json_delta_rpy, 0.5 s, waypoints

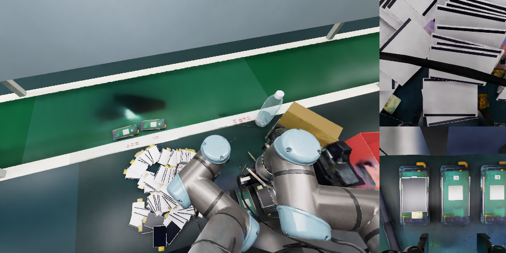R 302 -220 110, 0 0 -100, 2 100 0, 60. L 375 -86 10, -1 0 -100, 99 -10 -1, 68. Camera 224 23 735, 48 -13 -87, -26 -97 0

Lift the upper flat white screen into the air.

{"right": {"position": {"x": 0.1, "y": -0.1, "z": 0.2}, "rotation": {"roll": 0.0, "pitch": -0.1, "yaw": 0.0}, "grip": 0.68}, "left": {"position": {"x": -0.5, "y": -0.2, "z": 0.3}, "grip": 0.59}}
